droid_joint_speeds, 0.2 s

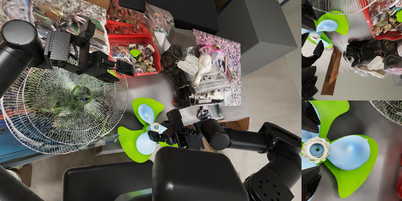R joints -68 -74 100 -146 -105 27 -57, 277 -152 102, 41 20 -89, 45 -89 0, 68. L joints 105 133 110 -79 165 67 32, 439 36 313, -6 -85 -53, -10 -52 85, 68. Camera 146 196 923, 29 -36 -88, -11 -93 35

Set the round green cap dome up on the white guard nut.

[-0.25, -0.02, -0.17, -0.06, -0.44, 0.17, -0.10, 0.17, 0.00, 0.00, 0.00, 0.00, 0.00, 0.00, 0.00, 0.17]
